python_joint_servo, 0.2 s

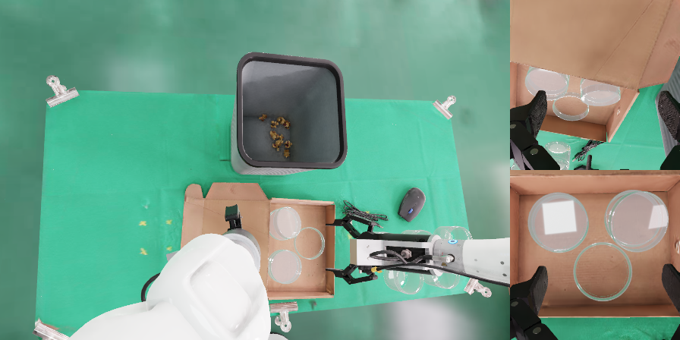R joints 126 -44 -116 77 -52 -51 19, 394 -128 121, 5 49 -87, 99 -10 0, 97. L joints -131 66 92 -75 79 81 117, 422 83 192, 4 -23 -97, 99 17 0, 97. Camera 459 197 850, 16 -22 -96, -6 -98 21
right.servo_j([2.193, -0.767, -2.022, 1.340, -0.902, -0.896, 0.332])
right.gripper.move(0.097)
left.servo_j([-2.291, 1.143, 1.599, -1.316, 1.375, 1.408, 2.040])
left.gripper.move(0.097)

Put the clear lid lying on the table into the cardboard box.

right.servo_j([2.280, -0.732, -2.018, 1.348, -0.886, -0.980, 0.342])
